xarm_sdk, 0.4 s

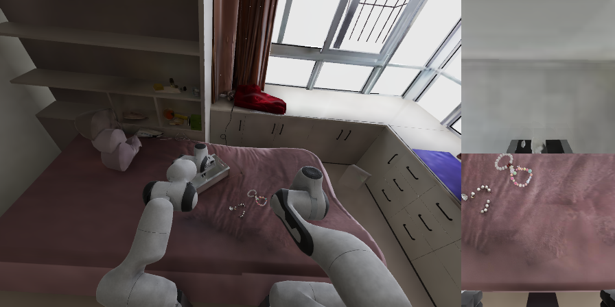R 337 -280 356, 4 2 -100, -1 -100 -2, 78. L 742 194 63, 0 1 -100, 68 -73 -1, 9. Camera -111 -7 1148, 71 1 -71, 4 -100 3
right.set_servo_cartesian([337.1, -279.6, 356.0, -179.0, -2.1, -0.5])
right.set_gripper_position(847)
left.set_servo_cartesian([741.8, 194.3, 62.7, -179.5, -0.4, 43.2])
left.set_gripper_position(96)

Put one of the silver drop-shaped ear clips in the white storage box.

left.set_servo_cartesian([748.0, 200.2, 48.8, -179.8, 0.1, 42.9])
left.set_gripper_position(82)
